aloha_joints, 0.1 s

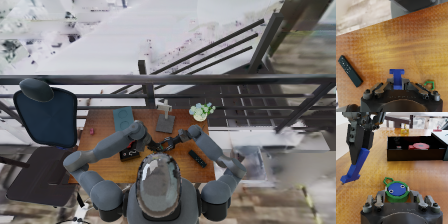R joints -23 58 -23 76 20 0 -68, 414 39 11, -20 84 -50, 97 22 -1, 52. L joints 4 -44 35 -112 15 -39 73, 348 24 96, -10 -45 -89, 13 88 -45, 18. Camera -94 -32 1268, 55 1 -84, -1 -100 -1
[0.072, -0.760, 0.615, -1.961, 0.260, -0.672, 1.280, 0.17, -0.409, 1.018, -0.410, 1.321, 0.343, -0.006, -1.183, 0.50]

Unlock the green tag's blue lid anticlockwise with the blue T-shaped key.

[0.033, -0.774, 0.632, -1.983, 0.339, -0.767, 1.293, 0.00, -0.409, 1.018, -0.410, 1.321, 0.343, -0.006, -1.183, 0.10]
